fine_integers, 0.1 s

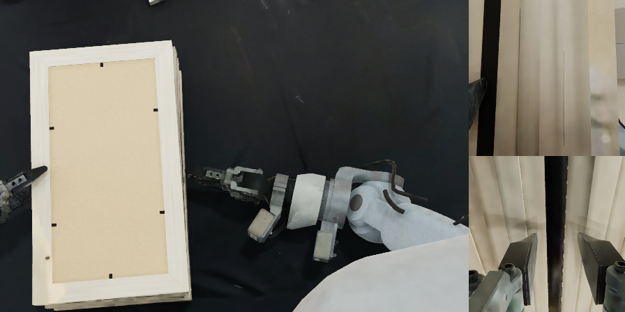R 364 86 85, 42 90 -4, 0 5 100, 31. L 396 304 132, 39 -88 -26, -3 -29 96, 101. Camera 94 79 1175, 25 -6 -97, -21 -98 0
36414,8620,8536,4302,20217,19274,3074,39643,30368,13195,18302,2493,3930,10140

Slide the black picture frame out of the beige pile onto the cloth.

36492,9033,8454,4284,20273,19245,2955,39686,29962,13128,18261,2535,3955,10140
